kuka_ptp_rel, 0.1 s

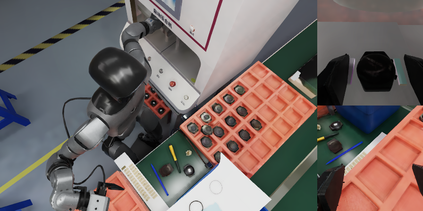R joints 20 -39 -71 -49 28 74 74, 170 -271 172, 74 35 -57, 42 -91 -2, 80. L joints 63 48 49 33 -94 -8 -11, -84 609 149, 32 92 -24, 95 -32 1, 65. Camera 261 -167 890, -21 34 -92, 85 53 0

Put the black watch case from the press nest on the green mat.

L: PTP_REL {A1 -1.12, A2 0.92, A3 -0.02, A4 2.04, A5 0.40, A6 0.43, A7 -0.76}
L: GRIP(63.6)
